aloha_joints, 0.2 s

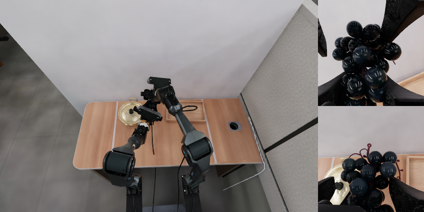R joints 20 96 -91 1 53 25, 408 43 248, 56 27 -79, 8 -96 -27, 76. L joints -16 84 -26 2 -48 15, 386 55 198, 96 -25 -9, -27 -92 -29, 43. Camera -139 18 981, 55 -1 -84, -1 -100 0
[-0.282, 1.465, -0.455, 0.030, -0.835, 0.260, 0.43, 0.351, 1.678, -1.587, 0.021, 0.918, 0.442, 0.76]

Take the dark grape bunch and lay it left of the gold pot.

[-0.286, 1.465, -0.460, 0.022, -0.833, 0.266, 0.00, 0.350, 1.678, -1.587, 0.021, 0.918, 0.442, 0.95]
